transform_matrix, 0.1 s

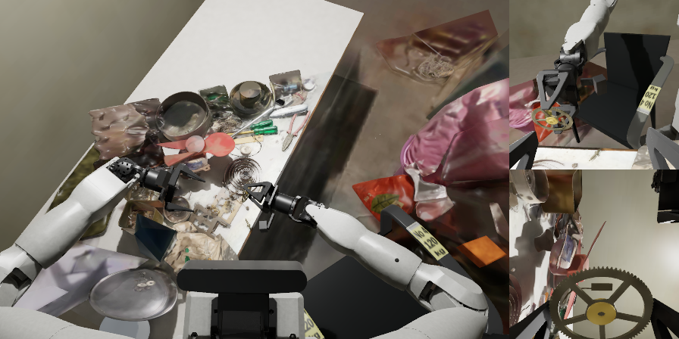R 506 19 182, 38 92 -9, -2 11 99, 77. L 453 166 281, -27 -94 -20, -94 31 -17, 89. Camera 54 -28 1281, 43 2 -90, 2 -100 -2
right matrix: -0.926 -0.024 0.377 0.506 0.373 0.109 0.922 0.019 -0.063 0.994 -0.092 0.182; gripper: 0.077
left matrix: -0.225 -0.935 -0.274 0.453 -0.143 0.309 -0.940 0.166 0.964 -0.172 -0.203 0.281; gripper: 0.089

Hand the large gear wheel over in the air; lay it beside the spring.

right matrix: -0.916 0.037 0.400 0.519 0.400 0.181 0.899 0.012 -0.039 0.983 -0.180 0.181; gripper: 0.066
left matrix: -0.229 -0.935 -0.272 0.448 -0.153 0.311 -0.938 0.182 0.961 -0.173 -0.214 0.282; gripper: 0.090
